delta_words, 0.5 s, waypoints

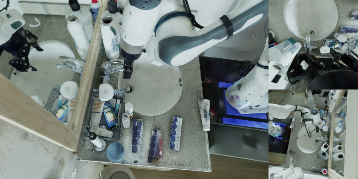R -31 573 403, -16 98 15, -8 14 -99, 88. Camera 788, 0 89 46, 100 0 0

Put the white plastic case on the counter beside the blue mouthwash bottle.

R left 90 down 70 near 55 tipnear 3 ccw 7
